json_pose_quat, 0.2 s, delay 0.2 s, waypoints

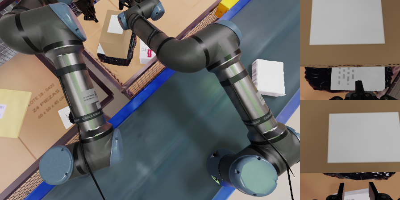R 802 182 323, 3 37 -93, 100 -10 -1, 40. L 827 401 327, -3 -29 -96, -99 10 0, 0. Camera 75 -1 1147, 27 4 -96, 5 -100 -2
{"right": {"position": [0.802, 0.182, 0.323], "rotation": [0.129, -0.728, -0.659, -0.138], "gripper": 0.040}, "left": {"position": [0.827, 0.401, 0.327], "rotation": [0.112, 0.662, -0.735, 0.098], "gripper": 0.000}}

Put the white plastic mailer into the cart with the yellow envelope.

{"right": {"position": [0.803, 0.179, 0.352], "rotation": [0.128, -0.729, -0.658, -0.139], "gripper": 0.039}, "left": {"position": [0.827, 0.405, 0.355], "rotation": [0.108, 0.671, -0.728, 0.097]}}
